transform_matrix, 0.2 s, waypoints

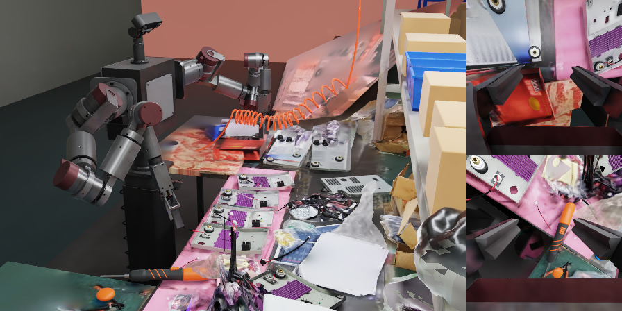R 316 -469 141, 31 -1 -95, 63 -75 21, 83. L 319 439 143, 3 -11 -99, 0 -99 11, 80. Camera 937 -1679 855, -32 88 -34, 94 34 0
right matrix: 0.717 0.625 0.307 0.316 0.660 -0.752 -0.011 -0.469 0.224 0.211 -0.952 0.141; gripper: 0.083
left matrix: 0.999 0.005 0.034 0.319 0.008 -0.994 -0.106 0.439 0.033 0.106 -0.994 0.143; gripper: 0.080

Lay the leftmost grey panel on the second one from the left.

right matrix: 0.717 0.625 0.308 0.316 0.659 -0.752 -0.012 -0.469 0.224 0.212 -0.951 0.141
left matrix: 0.998 0.040 0.043 0.307 0.050 -0.962 -0.269 0.405 0.031 0.270 -0.962 0.131; gripper: 0.061
